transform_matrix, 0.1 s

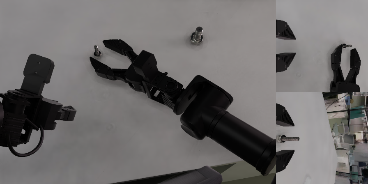R 635 82 41, 68 68 -29, 71 -71 0, 55. L 464 194 125, 29 -17 -94, -50 -86 0, 31. Camera 158 59 1033, 33 -6 -94, -17 -98 0
right matrix: 0.202 0.707 0.678 0.635 0.204 -0.707 0.677 0.082 0.958 0.002 -0.287 0.041; gripper: 0.055
left matrix: 0.812 -0.503 0.295 0.464 -0.473 -0.864 -0.171 0.194 0.341 0.000 -0.940 0.125; gripper: 0.031

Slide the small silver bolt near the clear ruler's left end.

right matrix: 0.204 0.707 0.677 0.613 0.203 -0.708 0.677 0.058 0.958 0.000 -0.288 0.051; gripper: 0.058
left matrix: 0.812 -0.504 0.294 0.463 -0.474 -0.864 -0.171 0.194 0.340 -0.001 -0.940 0.125; gripper: 0.032
